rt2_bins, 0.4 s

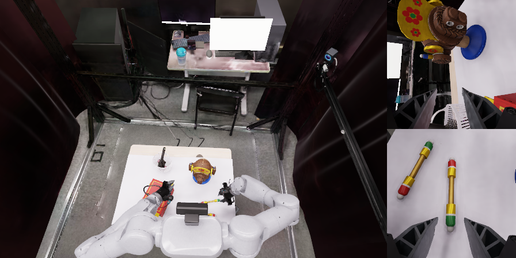R 284 -163 78, -10 49 -87, 98 20 0, 33. L 335 140 209, 75 -47 -46, -49 8 -87, 32. Camera -105 -16 1518, 54 3 -84, 4 -100 -1

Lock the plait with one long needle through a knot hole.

0 128 130 117 128 128 128 152 128 128 128 128 128 128 150
